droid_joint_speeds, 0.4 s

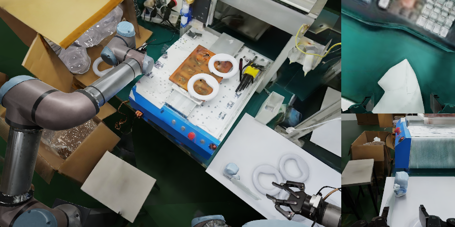R joints 21 -84 121 -83 -59 29, 351 -461 133, 26 74 -62, 94 -34 -1, 49. L joints 79 -38 62 -112 -85 -106, 799 312 14, -2 10 -99, -100 -9 1, 87. Camera 186 -100 994, 39 11 -91, 28 -96 0

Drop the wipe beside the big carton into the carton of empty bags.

[0.00, 0.00, 0.00, 0.00, 0.00, 0.00, 0.44, 0.00, 0.00, 0.00, 0.00, 0.00, 0.00, 0.46]
